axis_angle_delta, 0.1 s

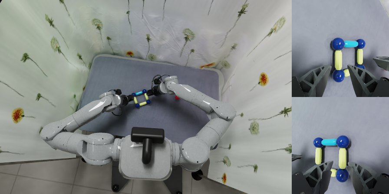R 387 -4 69, 5 51 -86, 35 -82 -46, 30. L 339 121 68, 34 -43 -84, 32 -78 53, 31. Camera -5 8 1216, 31 1 -95, 7 -100 1

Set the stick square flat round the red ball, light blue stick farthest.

right position: -0.1 0.4 -1.4; rotation: 0.11 -0.11 0.99 0.4; gripper: 3.0
left position: 0.3 -0.6 -1.4; rotation: 0.05 -0.05 1.00 0.4; gripper: 3.0
